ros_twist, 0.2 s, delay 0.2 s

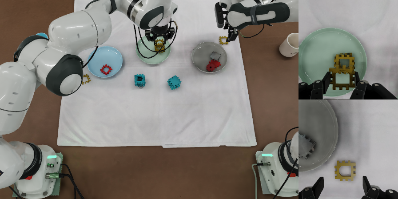R 624 -371 60, 0 -1 -100, 100 3 0, 75. L 565 -17 90, 2 -2 -100, 7 -100 2, 50. Camera -86 26 1031, 34 1 -94, -1 -100 -2

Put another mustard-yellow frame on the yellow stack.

right_twist: {linear: {x: -0.001, y: 0.000, z: -0.002}, angular: {x: 0.00, y: 0.00, z: 0.00}}
right_gripper: {position: 0.075}
left_twist: {linear: {x: 0.000, y: 0.000, z: 0.000}, angular: {x: 0.00, y: 0.00, z: 0.00}}
left_gripper: {position: 0.030}
